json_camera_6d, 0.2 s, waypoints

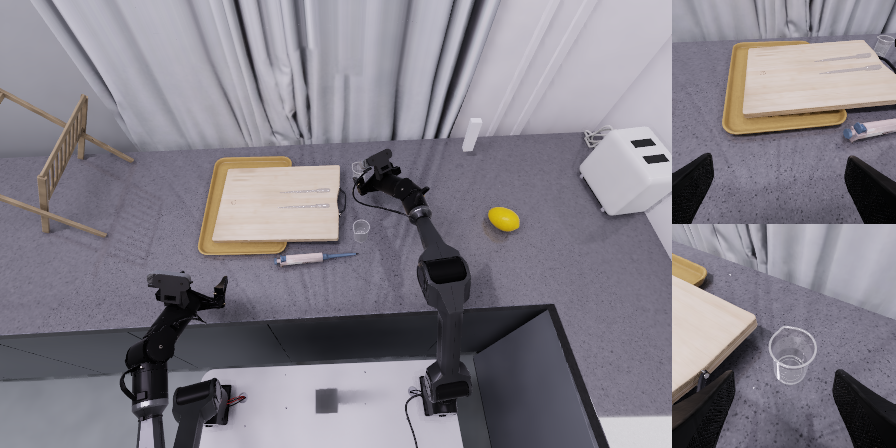R 96 -152 1105, -44 -31 84, 84 -47 27, 77. L -315 130 846, 12 -48 87, 99 11 -7, 99. Camera 950, -1 -52 -86
{"right": {"position": [0.096, -0.152, 1.105], "rotation": [-0.311, -0.825, -0.471, 0.840, -0.471, 0.270], "gripper": 0.077}, "left": {"position": [-0.315, 0.130, 0.846], "rotation": [0.060, -0.871, -0.487, 0.991, 0.110, -0.074], "gripper": 0.099}}

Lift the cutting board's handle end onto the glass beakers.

{"right": {"position": [0.091, -0.137, 1.087], "rotation": [-0.269, -0.882, -0.387, 0.905, -0.369, 0.212], "gripper": 0.072}, "left": {"position": [-0.315, 0.130, 0.846], "rotation": [0.060, -0.871, -0.488, 0.991, 0.110, -0.075], "gripper": 0.100}}
